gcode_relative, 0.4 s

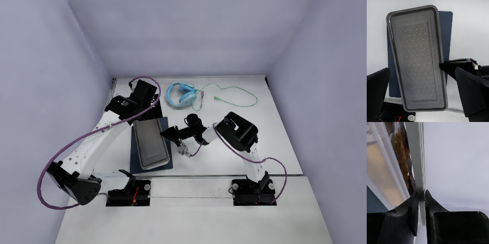R 251 148 90, -31 94 -12, 0 13 99, 9. L 281 209 246, 64 13 -76, 19 -98 -1, 95. Camera -114 37 846, 51 0 -86, 0 -100 0

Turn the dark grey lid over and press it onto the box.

T1 G91 G1 X2.3 Y-9.3 Z1.8 A0.2 B-0.3 C0.3 S24.7
T2 G91 G1 X0.0 Y0.0 Z0.0 A0.0 B0.0 C0.0 S95.6
